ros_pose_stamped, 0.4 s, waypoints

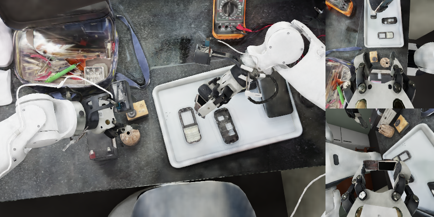R 371 -100 158, -40 77 -49, 57 -21 -79, 86. L 367 73 160, 8 -77 -63, -99 -12 3, 52. Camera 192 17 1148, 18 -2 -98, -11 -99 0
right_pose: {position: {x: 0.3712, y: -0.1004, z: 0.1576}, orientation: {x: -0.778, y: -0.378, z: 0.014, w: 0.502}}
right_gripper: {position: 0.0864}
left_pose: {position: {x: 0.3666, y: 0.0727, z: 0.1604}, orientation: {x: 0.681, y: -0.593, z: 0.314, w: 0.293}}
left_gripper: {position: 0.0520}

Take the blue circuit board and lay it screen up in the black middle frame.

right_pose: {position: {x: 0.3577, y: -0.1276, z: 0.1414}, orientation: {x: -0.756, y: -0.554, z: 0.010, w: 0.350}}
right_gripper: {position: 0.0794}
left_pose: {position: {x: 0.3645, y: 0.0715, z: 0.1620}, orientation: {x: 0.682, y: -0.599, z: 0.308, w: 0.286}}
left_gripper: {position: 0.0514}
